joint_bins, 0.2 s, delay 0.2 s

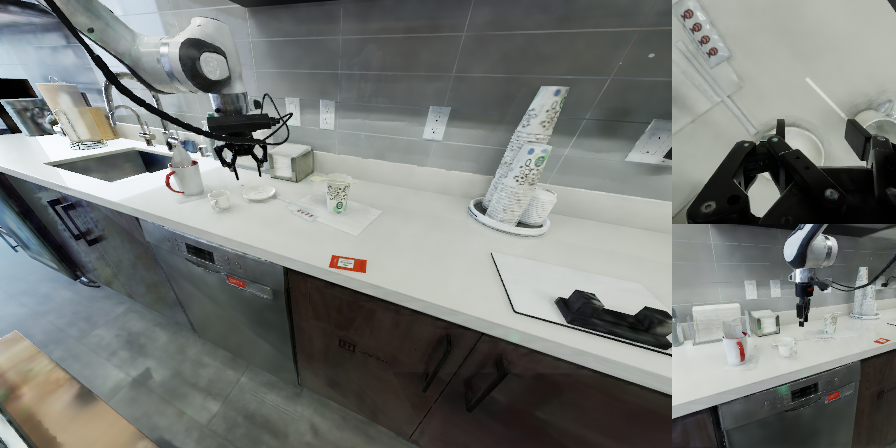R joints 3 15 1 -106 -2 128 -41, 642 39 121, 7 -2 -100, -71 70 -7, 62. Camera 162 -456 359, 78 32 -53, 40 -91 4

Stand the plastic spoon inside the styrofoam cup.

122 130 128 133 129 127 109 180
